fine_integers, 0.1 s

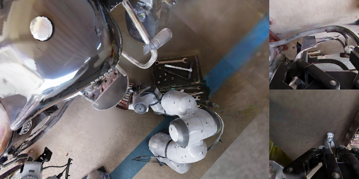R 416 -318 -6, 38 -22 -90, 62 78 7, 14. L 348 323 367, 47 1 -88, -2 100 0, 88. Camera 314 -201 1399, 8 -6 -100, -50 -87 1
41641,-31788,-552,9059,25325,-1113,1384,34831,32322,36730,-294,26528,13,8844

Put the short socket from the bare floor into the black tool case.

41312,-31740,-877,9130,25485,-1040,290,34832,32321,36733,-294,26528,13,8860
